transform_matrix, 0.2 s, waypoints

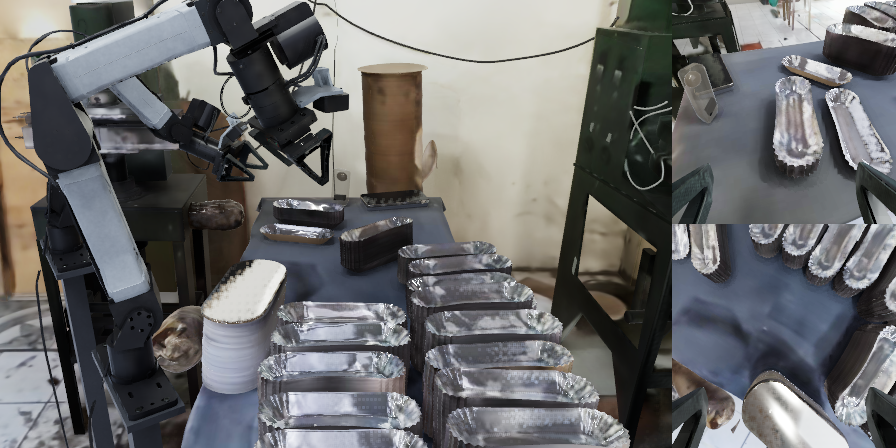R 273 -307 295, 45 2 -89, -2 -100 -3, 98. L 438 215 124, 65 -68 -35, -73 -68 -3, 87. Camera -151 -1054 554, 50 78 -38, 84 -54 0
right matrix: 0.894 -0.023 0.447 0.273 -0.035 -0.999 0.019 -0.307 0.446 -0.032 -0.894 0.295; gripper: 0.098
left matrix: 0.215 -0.733 0.645 0.438 -0.273 -0.680 -0.681 0.215 0.938 -0.030 -0.347 0.124; gripper: 0.087

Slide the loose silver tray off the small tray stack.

right matrix: 0.894 -0.022 0.447 0.273 -0.035 -0.999 0.019 -0.307 0.446 -0.033 -0.894 0.295
left matrix: 0.305 -0.745 0.593 0.418 -0.322 -0.667 -0.672 0.218 0.896 0.014 -0.443 0.136; gripper: 0.088
